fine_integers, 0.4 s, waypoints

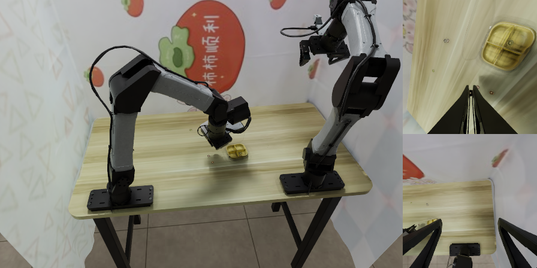R 268 -357 312, 46 0 -89, -1 -100 -1, 98. L 174 -9 64, 43 -3 -90, -80 -46 -37, 8. Camera -529 105 724, 75 -7 -66, -10 -100 0
26791,-35714,31165,-30507,217,-7415,9820,17411,-881,6366,-24588,14995,-5865,835

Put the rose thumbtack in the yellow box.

26802,-35713,31182,-30504,216,-7430,9820,14339,-5715,6344,-23133,16485,-4919,0
